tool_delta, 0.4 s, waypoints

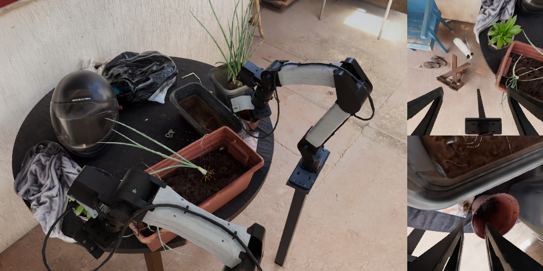R 173 991 1015, -16 96 23, -23 -26 94, 34. L -224 780 443, -40 88 25, 53 1 85, 98. Camera 1090, 0 73 68, 100 0 0

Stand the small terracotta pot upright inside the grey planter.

R491499539510489500501 L500500500500500500500
